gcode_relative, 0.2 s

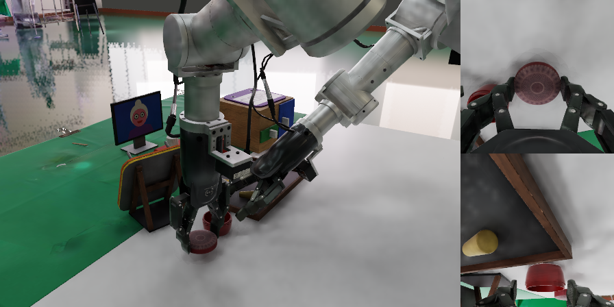R 323 182 40, 36 77 -53, -91 42 0, 67. L 311 303 35, 6 -1 -100, 26 97 0, 63. Camera -96 820 501, 50 -76 -40, -84 -55 0

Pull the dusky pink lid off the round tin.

T1 G91 G1 X16.7 Y-25.9 Z7.7 A0.3 B-1.2 C-1.2 S61.6
T2 G91 G1 X1.6 Y0.6 Z-16.7 A0.0 B0.0 C0.0 S21.9
